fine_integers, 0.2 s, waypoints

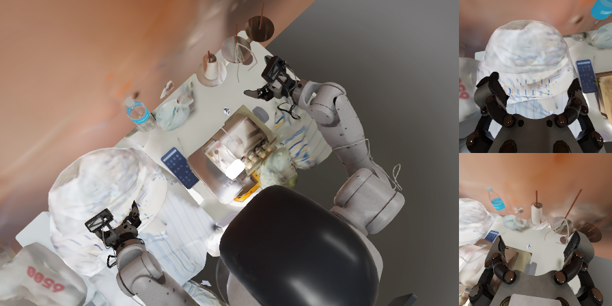R 456 -349 314, 93 25 -28, 26 -97 0, 121. L 461 255 215, 80 -9 -59, -14 -99 -3, 121. Camera 194 19 1269, 14 -14 -98, -71 -71 0
45602,-34879,31352,-23759,-3081,-17762,12060,46067,25464,21483,27652,-2104,13981,12060

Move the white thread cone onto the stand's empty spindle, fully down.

46697,-34576,30650,-23759,-3081,-17762,11328,46067,25464,21483,27652,-2104,13981,12060
